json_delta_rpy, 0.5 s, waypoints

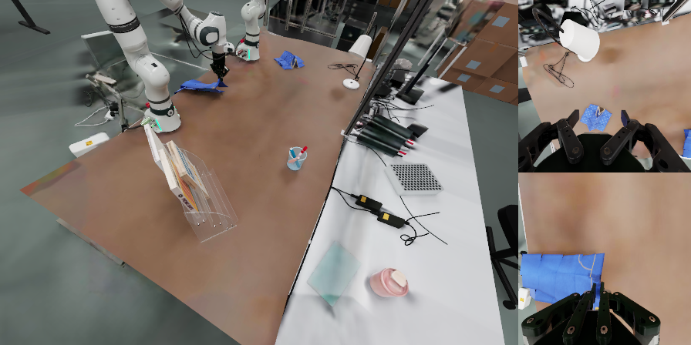R 116 -124 147, -1 1 -100, 100 -4 -1, 12. L 594 518 485, 1 5 -100, -21 -98 -5, 85. Camera 857 -1154 869, -20 55 -81, 89 45 9

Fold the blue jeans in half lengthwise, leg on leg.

{"right": {"position": {"x": 86.7, "y": -6.9, "z": -36.4}, "rotation": {"roll": -0.4, "pitch": -0.7, "yaw": 1.7}, "grip": 0.00}}
